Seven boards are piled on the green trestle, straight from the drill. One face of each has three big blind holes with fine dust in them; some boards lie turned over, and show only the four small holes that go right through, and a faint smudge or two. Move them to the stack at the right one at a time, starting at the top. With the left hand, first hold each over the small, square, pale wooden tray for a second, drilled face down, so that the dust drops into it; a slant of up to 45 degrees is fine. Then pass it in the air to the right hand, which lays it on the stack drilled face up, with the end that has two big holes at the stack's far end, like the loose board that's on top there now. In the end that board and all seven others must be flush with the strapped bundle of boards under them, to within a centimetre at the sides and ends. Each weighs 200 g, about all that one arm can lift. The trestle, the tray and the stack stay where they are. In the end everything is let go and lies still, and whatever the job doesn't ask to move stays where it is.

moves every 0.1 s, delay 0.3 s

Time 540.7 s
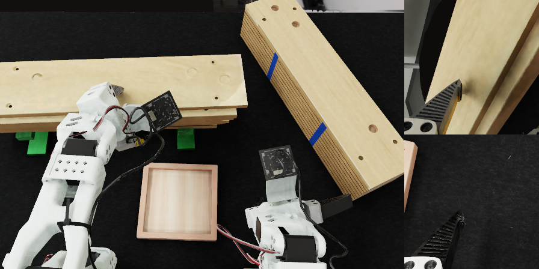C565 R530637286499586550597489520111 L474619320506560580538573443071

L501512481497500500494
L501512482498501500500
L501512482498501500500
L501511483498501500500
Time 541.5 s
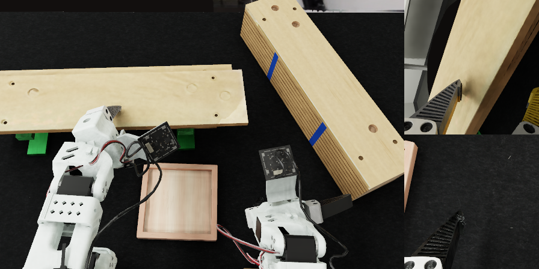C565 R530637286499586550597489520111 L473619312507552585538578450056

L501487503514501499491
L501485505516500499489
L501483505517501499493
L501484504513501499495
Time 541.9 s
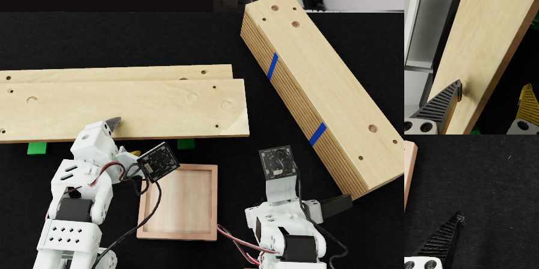C565 R530637286499586550597489520111 L474619309508546588538581455047

L501487503508501499500
L501487503507501499500
L501488503507501500500
L501487503507501500500
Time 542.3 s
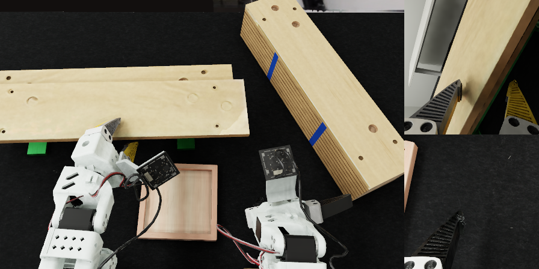C565 R530637286499586550597489520111 L474619309508539592538584461038

L501487503507500499500
L501490502505500499500
L501492502504500500500
L501494501503500500500
L500496501
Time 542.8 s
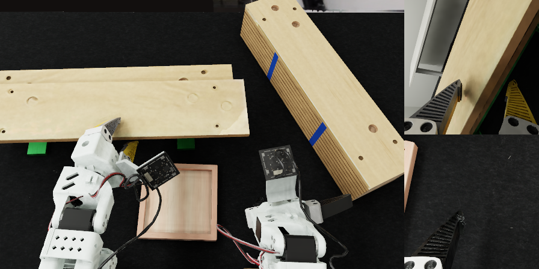C565 R530637286499586550597489520111 L474619309508538592538584462038

L500497501
hold
hold
L499500498505500500490
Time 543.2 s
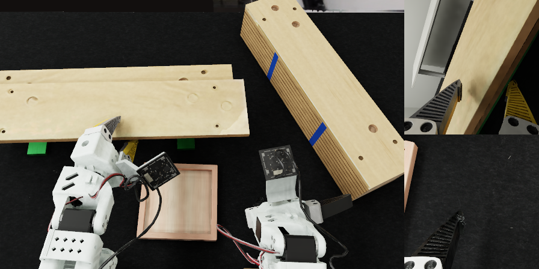C565 R530637286499586550597489520111 L474618309508536593538585463038

L498499496510499499490
L499503498508499499483
L499504501506499500488
L499502501503499500474
L499500500501499500479
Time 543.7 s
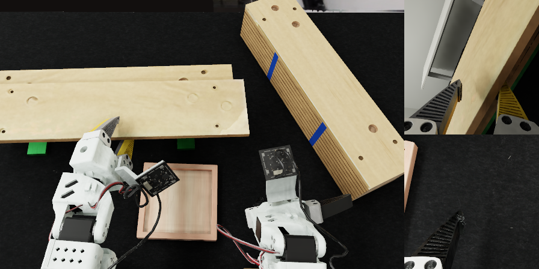C565 R530637286499586550597489520111 L474617308509527596539588472028

L499500500500499500487
L499501500499499500488
L499500500499499500488
hold
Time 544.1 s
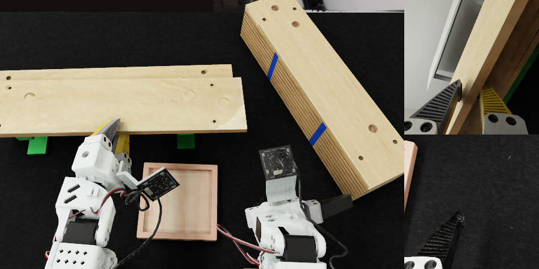C565 R530637286499586550597489520111 L474617309509523597538589476013

L499499500501499500490
L499494500503499500490
L499490500505500499490
L498480501510499499490
L497471502513498499490
L494465501513497499490
L491460501513495500490
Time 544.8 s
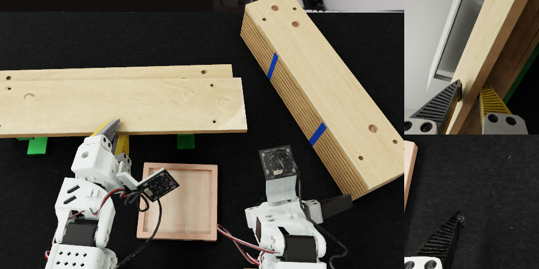C565 R530637286499586550597489520111 L474617308509522597538589477012

L491460505512495500490
L493465509509496500490
L495474512505498500491
L498478514505499500492
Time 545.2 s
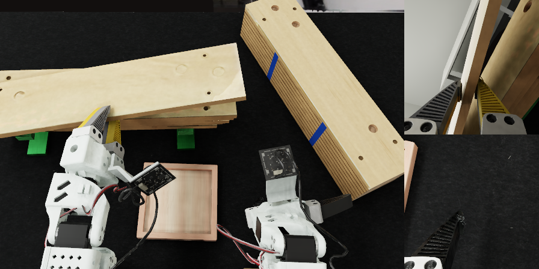C565 R530637286499586550597489520111 L472607309505511599539591488010

L499483510506499500492
L499487506505499500492
L499489503505499500492
L499489501505499500492
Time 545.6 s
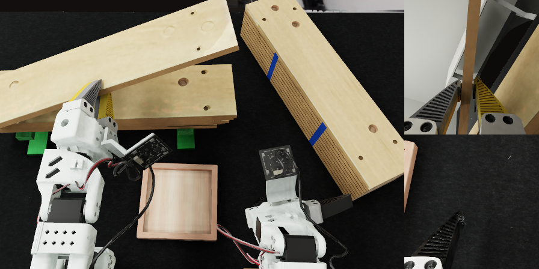C565 R530637286499586550597489520111 L471601314503510599540591490008

L499489500505499500492
L499490500505499500492
L499490500505499500492
L499490500505499500492
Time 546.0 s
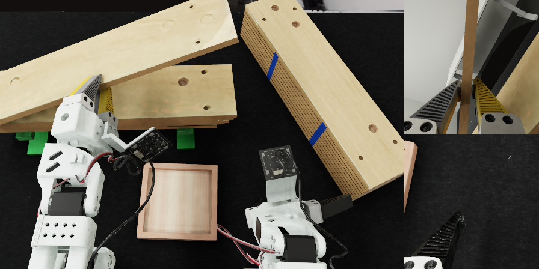C565 R530637286499586550597489520111 L471600315503509600540591490008

L499491500504499500492
L499494500
L499496500
L499497500
L500498500
hold
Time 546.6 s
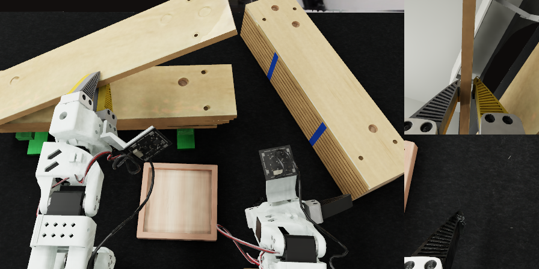C565 R530637286499586550597489520111 L470599315503507600540591493008

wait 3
L504497498500502500493
L509495496500504500493
L519492489500509500493
L528489483499514500493
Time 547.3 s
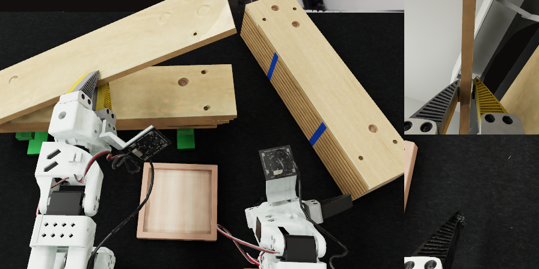C565 R530637286499586550597489520111 L470598316502506600540591493008

L535489472497519500493
L538491464496523501493
L535494458496525501493
L529497454496526501493
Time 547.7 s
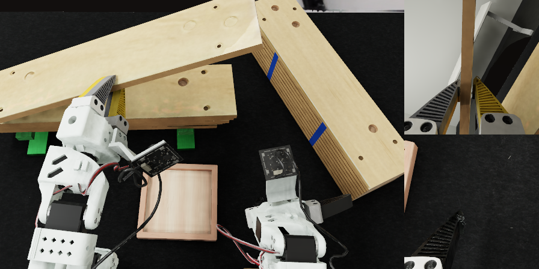C565 R530637286499586550597489520111 L478594310516508598538591487008

L521500458496523500493
L514502464496520500493
L508504475496514501493
L504504484497509500493
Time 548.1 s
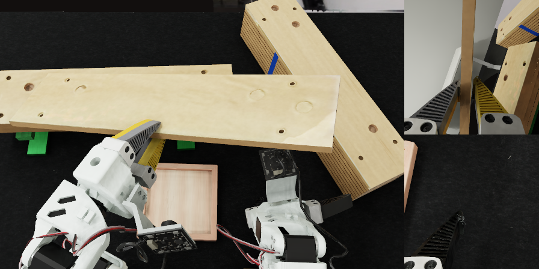C565 R530637286499586550597489520111 L492591293550513586529591470008

L502503493498504500493
L501503498
L501503499
L501503499
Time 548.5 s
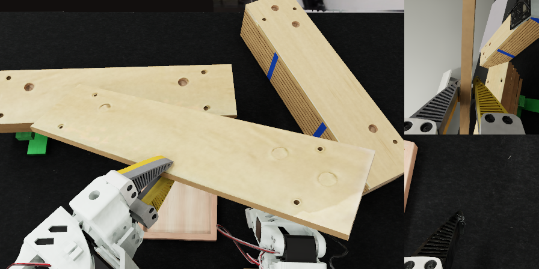C565 R530637286499586550597489520111 L495591284564515576523590463008

L501503500
L501503499
L501503499
hold
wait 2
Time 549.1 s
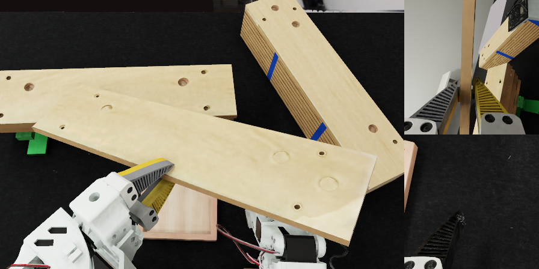C565 R530637286499586550597489520111 L495592283565515575523590462008

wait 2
R496499503501494498500 L499488504500496490493
R493499506503489497500 L498475508500493480493
R488498508504482495500 L497462512501491471493
R484498509504478494500 L495456514500491466493
R481499508504475493491 L493456517498493461493
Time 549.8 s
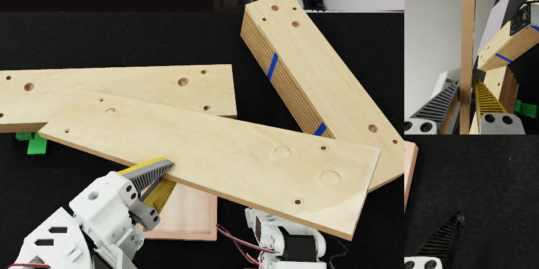C565 R529637286499586552597488522111 L495589284565511576532586461008

R479499507505473492491 L493456519497495458493
R477498507508471491481 L493464524494498457493
R476497507509470490485 L493471527491502456493
R474495507512470491469 L493484532487504457493
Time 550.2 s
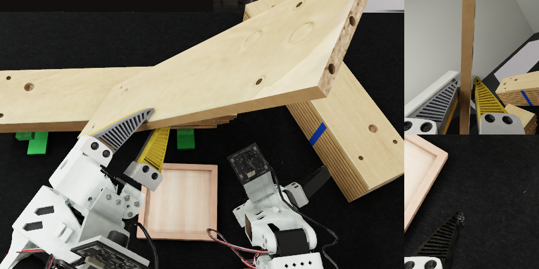C565 R524636290490582556584477550106 L494572290552481583576553464008

R473494507514471491476 L493493535485506457493
R472488509519472492463 L494506537481507458493
R472484509522474493474 L495514538479508459493
R473472511528477495472 L495525536477507462493
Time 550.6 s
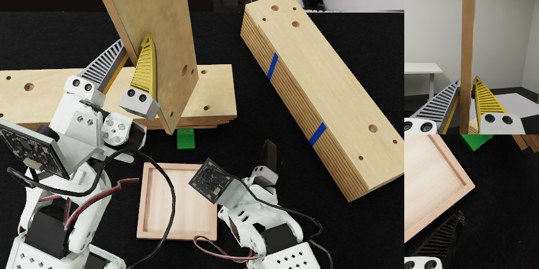C565 R514633294475574563552456573077 L492563303536468588590486458008

R474462513532481497483 L496533535474506463493
R478451514536486500487 L497536529475504467493
R483447513536490501494 L498539525476502472493
R491447512534496502500 L497528517484500479493
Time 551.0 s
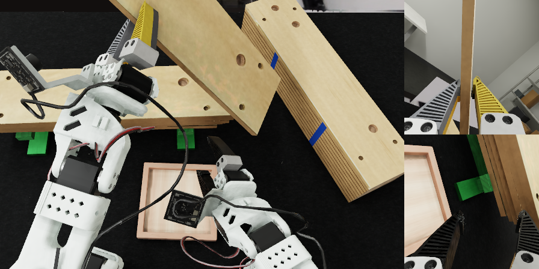C565 R504624300458551575522426563038 L491570317528481594557424468008

R497450512531501501500 L497521512489499485493
R508461516522507501500 L497509506495499493493
R517471520515511502500 L497503503
R513485513508508501500 L497501501
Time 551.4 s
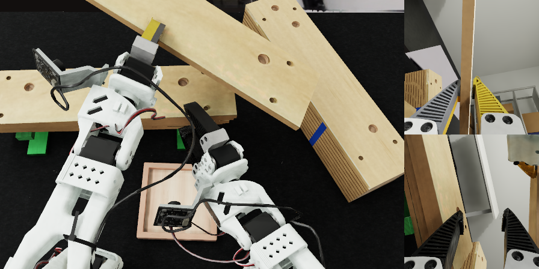C565 R498603306449508585518404520029 L491584325526501596523403495008

R505496504502503499500 L497501501
R502499501 L497501501
R502499501 L497501501
R502498501 L498500501
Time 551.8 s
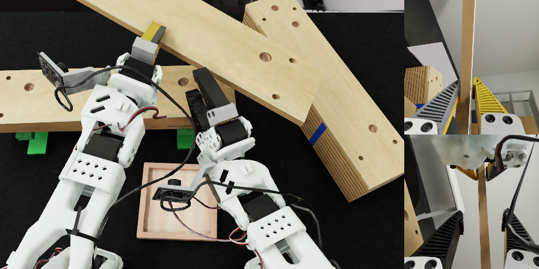C565 R501593311456491589521402501029 L491586326526503596519402498008

R502499501
hold
hold
hold
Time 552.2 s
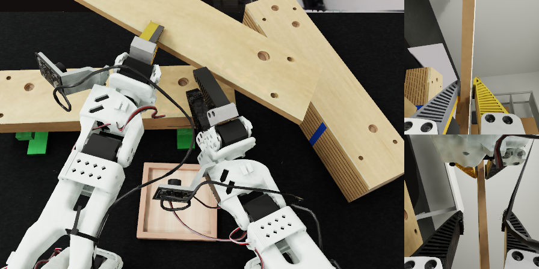C565 R501593311456491589520402500029 L490586326525503597519402498008

hold
R501499507500502500500
R503497515500504501500
R504497519499505501500
R503498521499504500500
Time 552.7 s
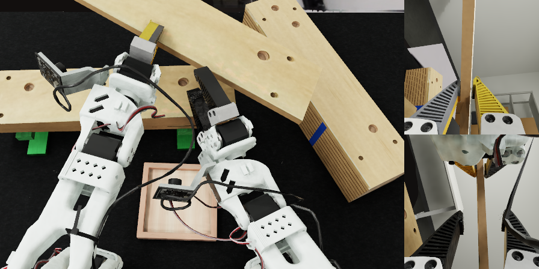C565 R502593312457491590520402500029 L490586326525503597519402498008

R503496512500503500481
R503494503499501501481
R501495500499500501478
R500498500500500501487
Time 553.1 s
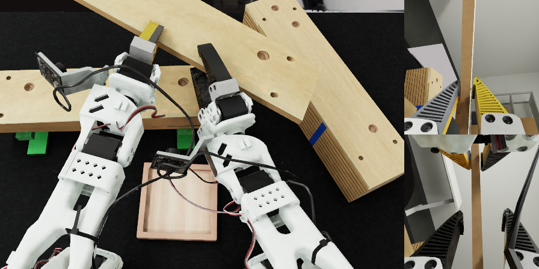C565 R503591319462492592520402499026 L490586326525503597519402498008

R500501500500500500493
R500501500499500500493
R500501500499500501493
hold
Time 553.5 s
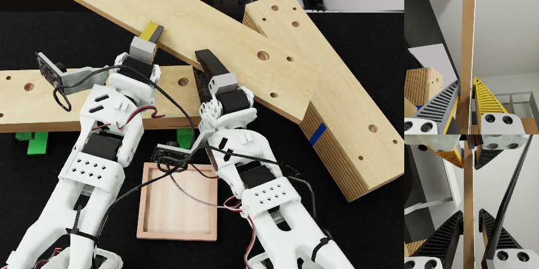C565 R503590319463492593520402499008 L490586326525503597519402498008

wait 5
R500498500 L499503500499500500514
R500497500502500500493 L499506501499500500511
R500495499 L498509500498499501518
R500493499503500501493 L498513499497499501511
R500493499503500501493 L495510494497499501507
R500493499504500502493 L492506488497498501500
R505495501503502502493 L491505485497498501500
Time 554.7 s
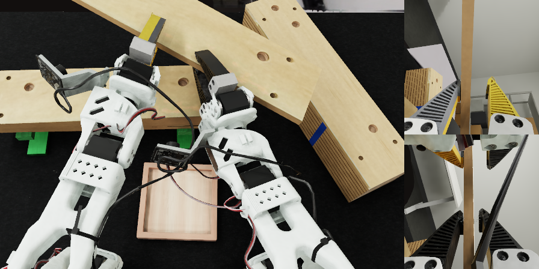C565 R503591320463494593519402501008 L490587326525502597519402497023

R511497503502504501493 L491504484498498501500
R525504507499511501493 L488518490488496499507
R536505509499515501493 L484538497474493499507
R547511509497519501493 L477548492465489496515
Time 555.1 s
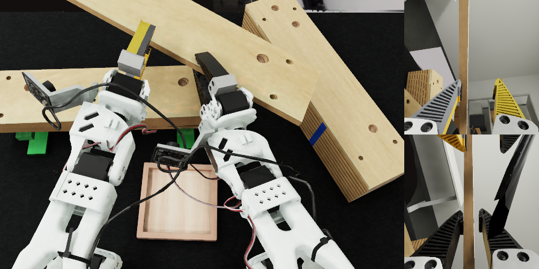C565 R504592320464496593518402503008 L487585321523497597518402493027

R553515507496522501493 L472555485459486495512
R556515502496523502493 L474552481462486495509
R555514499497523503493 L478545480467486494500
R548511496498520503493 L486535485477490496500
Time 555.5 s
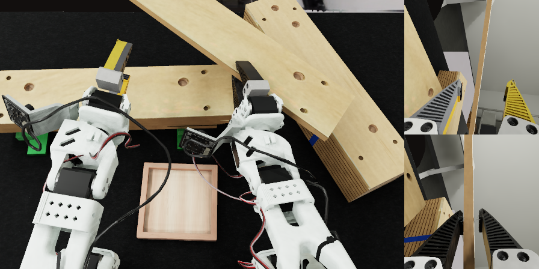C565 R519601323486509599517402511008 L478596317511529595513405527040

R541509494499517503493 L493526490484495498500
R527502496502511502493 L497518493489497499500
R518498497503507501493 L499513495492499499500
R507492500505503500493 L499512496493499499500
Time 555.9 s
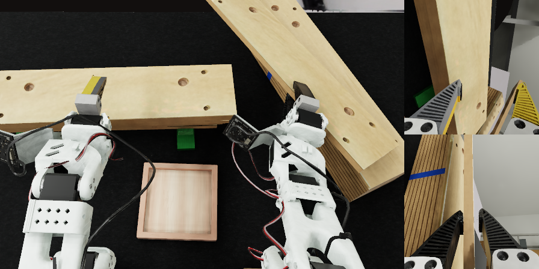C565 R540612321515523596524405519008 L471609311500559581501419559045

R503489502507501499493 L499512496493499499500
R501489502507500499493 L500512496493500500500
R501489502506500499493 L500511496494500500500
R501489502506500499493 L500507497496500500500
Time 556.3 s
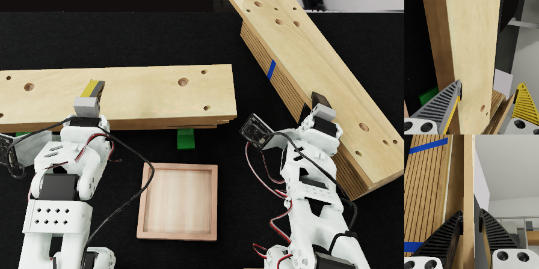C565 R546615320523527593528406520008 L470610311499560580500420560045

R501488502506500499493 L500505498497500500500
R501490502505500499493 L500502499
R501492501504500500493
R501493501504500500493
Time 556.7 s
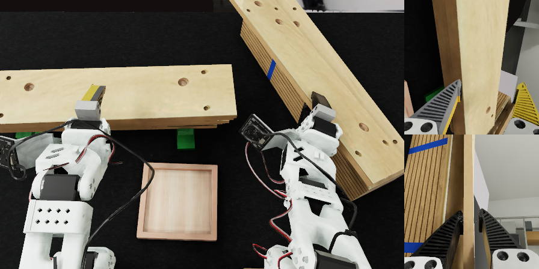C565 R546614320524526594528406519008 L470612310499563577499423563045

R500494501
R500498501
hold
hold
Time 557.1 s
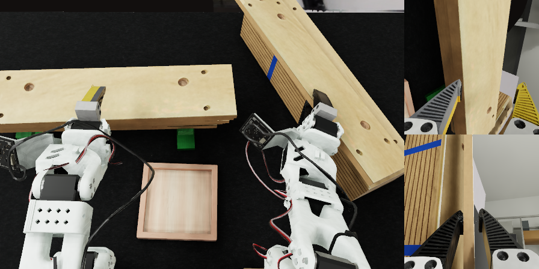C565 R546613320524523594528405516008 L470612310499564577499423564045

hold
hold
R501505500 L500514505497500500500
R501510500499501500493 L499528510494499500500
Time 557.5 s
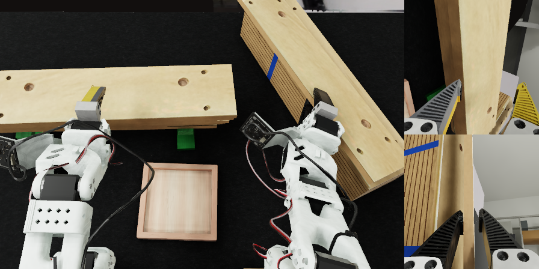C565 R546613320524522595528405515008 L470612310499564577499423564045

R501516499497501501493 L499531509494499500500
R502518497497501502493 L499527506497500500500
R501519497496501503493 L499526497494500500500
R499522497494500504493 L500528489489500500500
R498524496493500505514 L500527486488500500500
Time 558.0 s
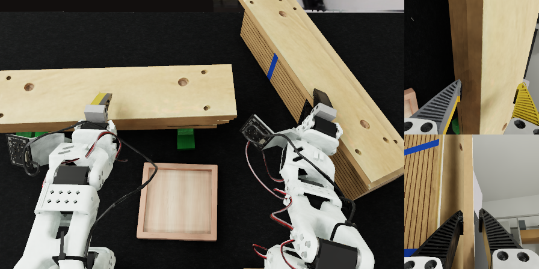C565 R547614321525519595527405512008 L470622313499569572499428569045

R497526495492500506500 L500530482485500500500
R496526495491499505518 L500526483486500500500
R496526494490499504510 L500523485487500500500
R497524495490500506522 L500522486488500500495
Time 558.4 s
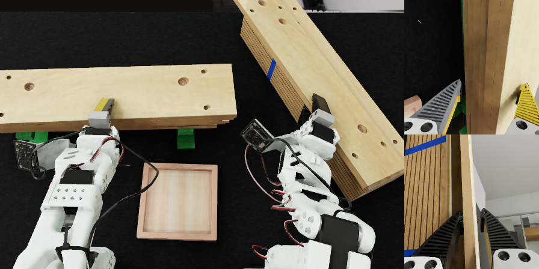C565 R547619320525520595531406512014 L470626313499570572499428570048

R497523496490500508518 L500522486488500500505
R498523497490501508529 L500521486488500500500
R498524496490501508521 L500521486488500500500
R497523495490501507520 L500515486493500500490
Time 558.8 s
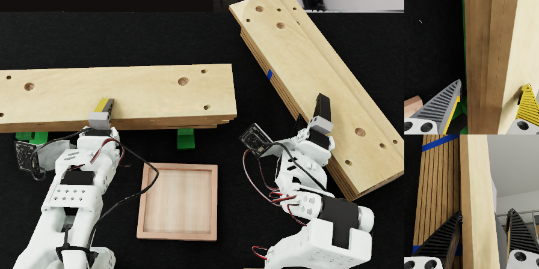C565 R547624320525526593537408516037 L470627313499569572499428569049

R497522494489500506511 L500510485498500500490
R495518495491499505506 L501508484501500500490
R491517495492498506500 L501507485502501500494
R485517496492497509500 L501501488504501500493
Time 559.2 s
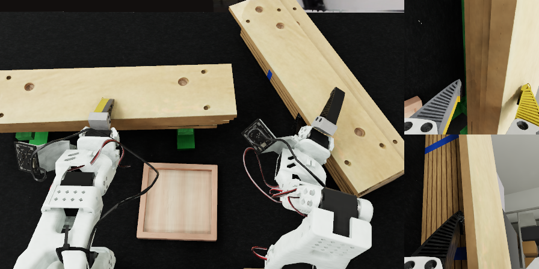C565 R547626321524528593544411515066 L470626312499568573499427568048

R482517497493496511500 L501494492507501500493
R476517497493494513500 L501486502517501500490
R473517497494494515500 L501481511527501500492
R477508502498497521487 L501477512526501500488
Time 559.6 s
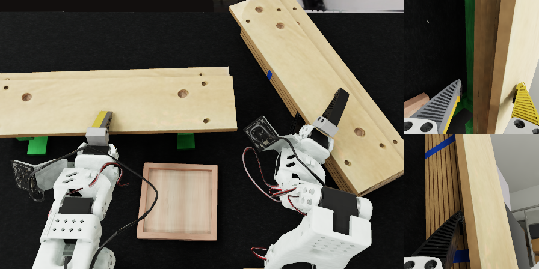C565 R546626321522528593551415513070 L470626308499562579499421562044

R482501505500500525487 L501475510522501500491
R485496508501502531472 L501478507516501500494
R487492510501503536478 L501484505509501500500
R491498507497505537475 L501484505509501500500
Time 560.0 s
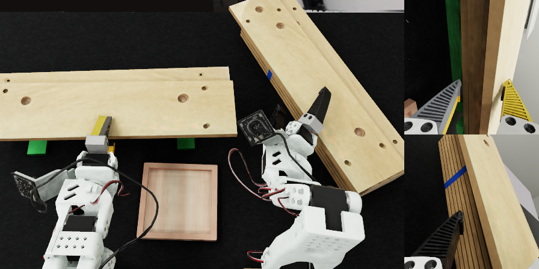C565 R538626324511527596572431511063 L470623309499543590498410543033

R493505503492506537485 L501484505509501500500
R494511498489505531491 L501484505508501500500
R495514495489505524500 L501485505508501500500
R495517494488503516500 L501487504507500500500
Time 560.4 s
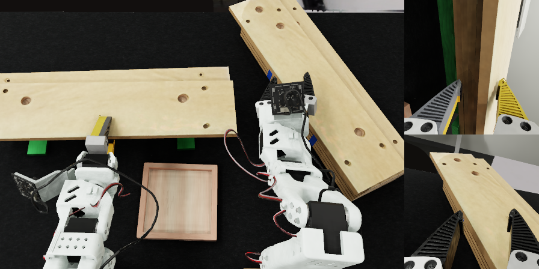C565 R535618329506521597598479498031 L470623309499539592498408539030

R494517494489501509500 L500490503505500500500
R494517495491499504500 L500493502503500500500
R495516495491498501500 L500495501
R495517495491498500500 L500497501
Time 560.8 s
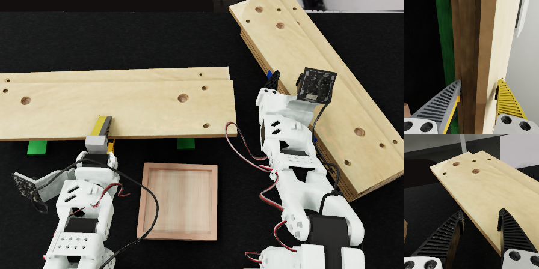C565 R534617330506527596599510491026 L470622310499539592498408539029

R495517494491498500500 L500498501
R495517494492498500500
R495517495492498501500
R496512496494499500500
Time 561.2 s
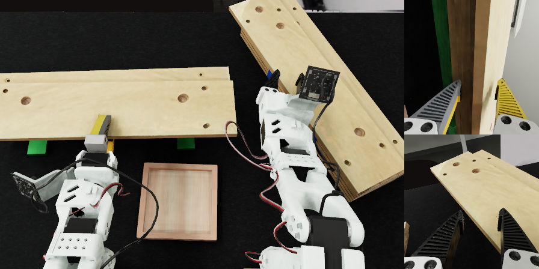C565 R534617330506528596599512491026 L470621310499537593498407537029

R497509496495499500500
R499506498497500500500
R500503499
R500502499
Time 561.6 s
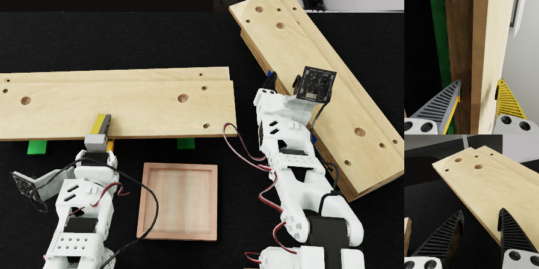C565 R533619329504530595599512492026 L470621310499537593498407537029

hold
hold
hold
hold
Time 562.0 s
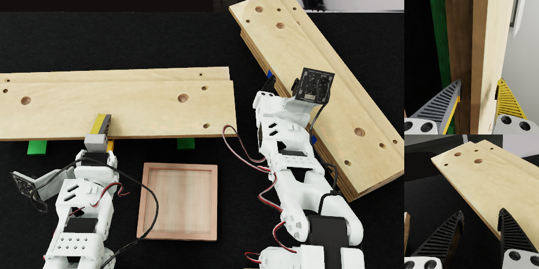C565 R533620329504532595599512492026 L470621310499537593498407537029

L499496499501500500493
L498492498502499500493
L499490501505500500487
L499491504508500501490
L499495503505500500480
L499499501501500500485
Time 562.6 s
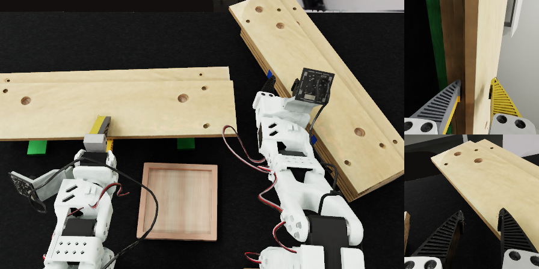C565 R533620329504532595599512492026 L470619310499534594498406534022

L499500500500500500490
L499499500500500500490
L499500500500500500490
L499495501502500500490
